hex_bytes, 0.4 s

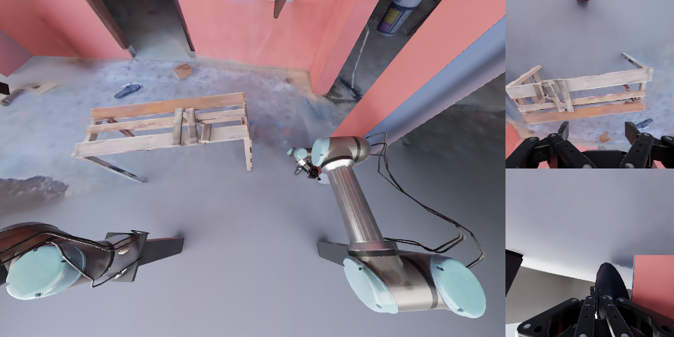R 505 1030 365, 72 33 -61, 57 22 79, 5. L -574 209 279, 1 87 49, -100 0 2, 88. Camera 1069, -1 92 40, 100 1 0

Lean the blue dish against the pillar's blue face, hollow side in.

7FD804802800800800B2D800800800800800800000
